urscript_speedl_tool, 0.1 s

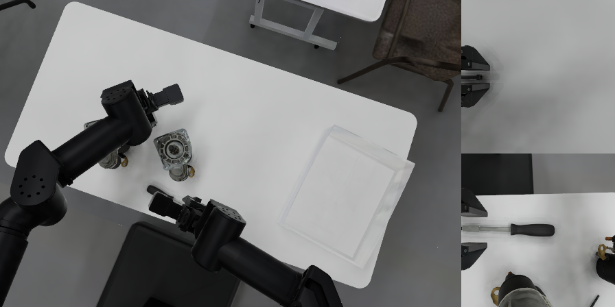R -137 1076 -48, -33 93 17, 44 -1 90, 32. L -252 1132 223, 1 100 1, 38 0 -93, 17. Camera 1156, 0 99 10, 100 0 0

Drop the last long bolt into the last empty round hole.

speedl(in_tool([0.000, 0.000, 0.000, 0.00, 0.00, 0.00]), a=5) # right
rq_move(179) # right
speedl(in_tool([-0.003, 0.006, 0.014, -0.01, -0.02, 0.00]), a=5) # left
rq_move(214) # left
